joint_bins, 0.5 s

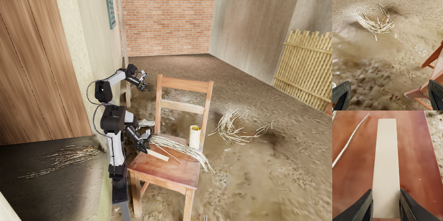R joints 69 96 55 -62 40 108, 181 -64 76, 54 -40 -74, -56 -83 3, 34. L joints 53 69 74 -53 40 35, 269 404 305, 82 1 -57, 2 -100 1, 98. Camera 93 -905 847, 21 84 -50, 97 -24 0

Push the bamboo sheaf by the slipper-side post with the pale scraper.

128 129 128 127 128 130 0 128 128 128 128 128 128 255
